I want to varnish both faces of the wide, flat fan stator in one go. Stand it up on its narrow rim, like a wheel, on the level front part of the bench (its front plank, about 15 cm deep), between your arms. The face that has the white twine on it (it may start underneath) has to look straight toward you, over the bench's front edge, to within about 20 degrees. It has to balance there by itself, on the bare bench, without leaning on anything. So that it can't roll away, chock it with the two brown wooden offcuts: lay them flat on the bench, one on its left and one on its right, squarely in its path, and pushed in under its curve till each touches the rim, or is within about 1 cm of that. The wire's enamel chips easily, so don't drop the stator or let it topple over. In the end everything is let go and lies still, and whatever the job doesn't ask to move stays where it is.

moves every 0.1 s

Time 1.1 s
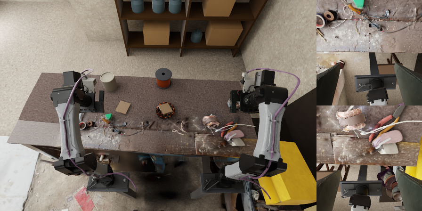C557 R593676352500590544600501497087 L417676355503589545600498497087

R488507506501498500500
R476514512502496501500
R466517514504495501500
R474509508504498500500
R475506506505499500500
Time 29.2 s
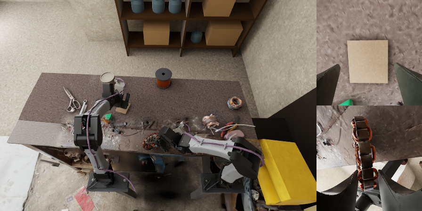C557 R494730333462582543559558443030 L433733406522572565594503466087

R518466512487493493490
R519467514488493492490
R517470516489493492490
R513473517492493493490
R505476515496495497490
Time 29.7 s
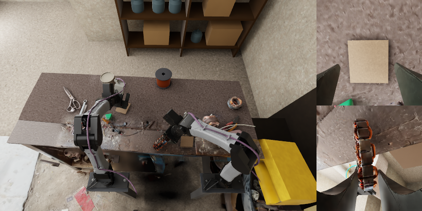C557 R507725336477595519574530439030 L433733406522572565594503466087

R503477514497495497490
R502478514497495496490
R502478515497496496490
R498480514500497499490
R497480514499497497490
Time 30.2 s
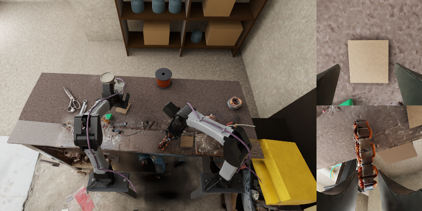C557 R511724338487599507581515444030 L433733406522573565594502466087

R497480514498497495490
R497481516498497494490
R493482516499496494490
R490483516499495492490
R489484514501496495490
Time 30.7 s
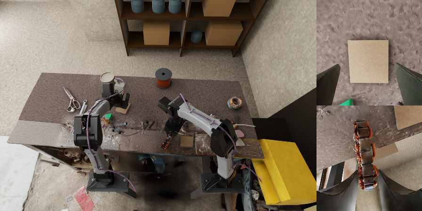C557 R512723340503600495587495450030 L433733406522573565594502466087

R489484512504485500490
R491484509505474503490
R492484507505456504490
R494484506504442504490
R495484504504432504490
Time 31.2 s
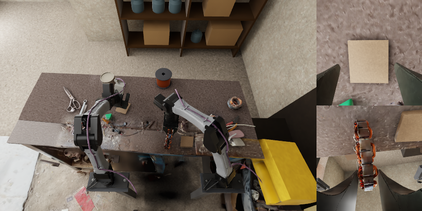C557 R511723343504600495599495484030 L433733406522573565594502466087

R495484501503427504490
R496484500503425504490
R497484500502424504490
R497484501502424504490
R497484501502423503490
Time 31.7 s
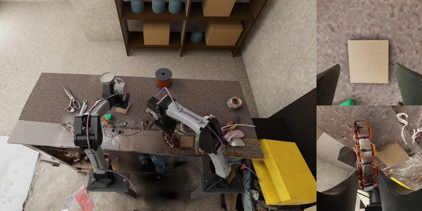C557 R511723343504600496564501577030 L433733406522573565594502466087

R496484502503432503490
R496484502503441503490
R498484501503462503490
R499484501504479502490
R500484500505491502490
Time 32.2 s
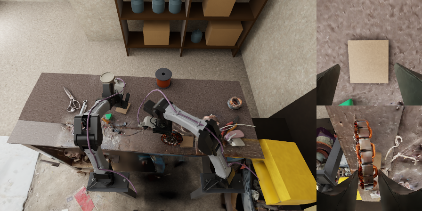C557 R510723343503600494512506599030 L433733406522573565594502466087

R501484501506497501490
R501484500506499501490
R502484500506500501490
R501484500506501501490
R501484501505501501490
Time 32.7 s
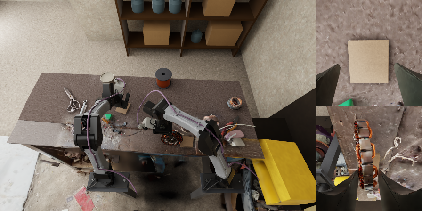C557 R510723343503600495507505600030 L433733406522573565594502466087

R501485502505502501490
R501486501504502502490
R500488500502502502490
R499492500
R498497500
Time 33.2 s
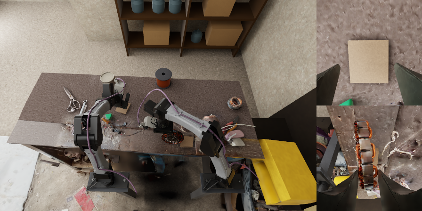C557 R511719343503600498508501600030 L433733406522573565594502466087

R496500501
R496500502
R497501502
R497502501
R498502501
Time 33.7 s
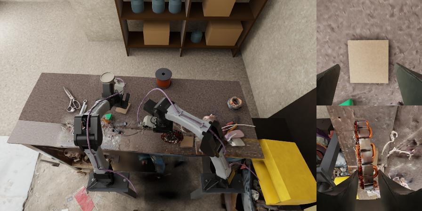C557 R510718343502600499509501600030 L433733406522573565594502466087

R499503500
R499503500
R499503500
R499503500
R496506499504500500490
R493509498509500499490
R495511496511500497490
R502509493510500495490
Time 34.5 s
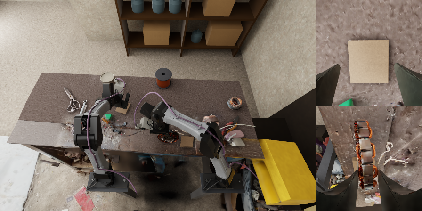C557 R505722344499600506507494600030 L433733406522573565594502466087

R510502495508501495490
R513502499506502496490
R514505501504502496490
R513507501503501496490
R513509501503501495490
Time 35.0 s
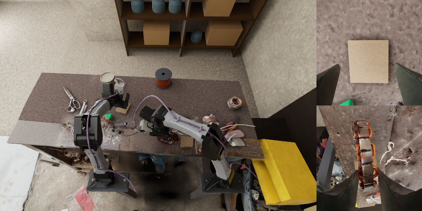C557 R505722342499599510508490599030 L433733406522573565594502466087

R513509501502501495490
R512509501502501494490
R512509502502500494490
R512509502502500494490
R512509502502500494490
R512509502502500494490
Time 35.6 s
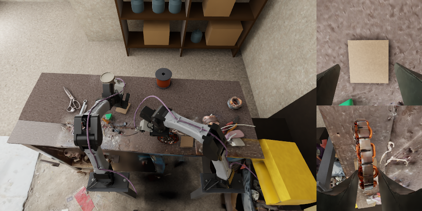C557 R505722342499599511509489599030 L433733406522573565594503466087

R512509502502500494490
R511509502501500494490
R509509502500500494490
R507508503500501496490
R506508503500501496490
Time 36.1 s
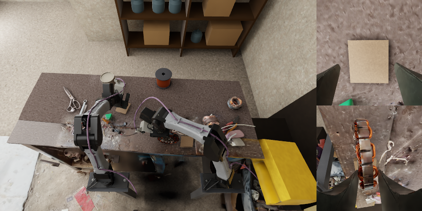C557 R506722341499599513508487599030 L433733406522573565594503466087

R506508503500501496490
R505508503500501496490
R505508503500500496490
R505508503500500497490
R505508503500500497490
R504508502499500497490
R504507502499500497490
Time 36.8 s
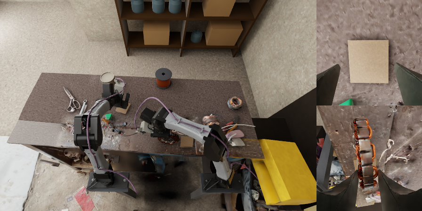C557 R506722341500599513508487599030 L433733406522573565594503466087

R503507502
R503507503
R503507502
R503507502
R503507502
R503507502
R503507502
R503507502
R502505502499500498527
R501503501499500498527
R499503501499500499524
R490502493496499504500
R486502490495499506500
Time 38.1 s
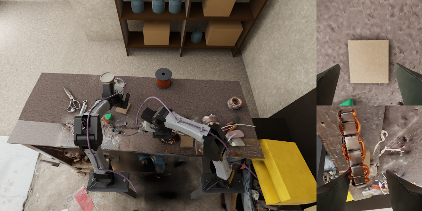C557 R511723344509598518508481598056 L433733406522573565594503466087

R485503489494499506500
R484502488493498507500
R483502488493498507500
R483502488493499507500
R484502489494499507500
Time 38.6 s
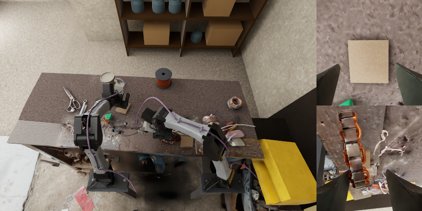C557 R511723344509598517508482598056 L433733406522573565594503466087

R486500492494499507500
R489498493496499506500
R492499494497500504500
R496500496
R498499498
